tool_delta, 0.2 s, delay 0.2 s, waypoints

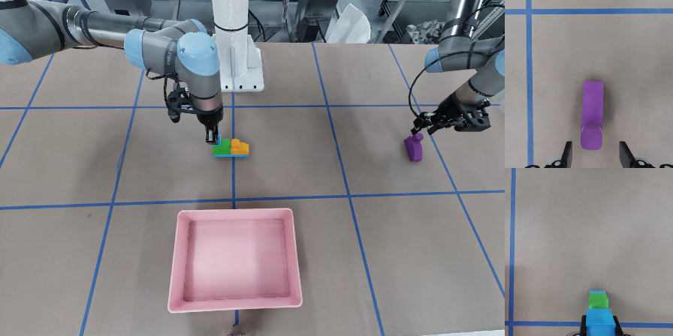R -93 595 379, -1 100 0, -4 0 100, 31. L 649 628 448, 0 100 0, -100 0 -4, 59. Camera 707, 4 91 42, 100 -5 0

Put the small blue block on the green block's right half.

R500504511500500501469 L520497517500500505501
